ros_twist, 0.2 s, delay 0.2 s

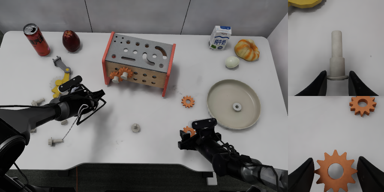R 226 -179 62, 60 27 -76, 27 -95 -12, 51. L 324 193 52, 38 15 -92, 57 -81 10, 24. Camera -2 -5 851, 41 -1 -91, 3 -100 3

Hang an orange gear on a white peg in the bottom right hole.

right_twist: {linear: {x: 0.071, y: 0.112, z: 0.050}, angular: {x: 0.33, y: 0.36, z: -0.10}}
right_gripper: {position: 0.009}
left_twist: {linear: {x: -0.002, y: -0.029, z: -0.008}, angular: {x: -0.10, y: -0.06, z: -0.45}}
left_gripper: {position: 0.000}
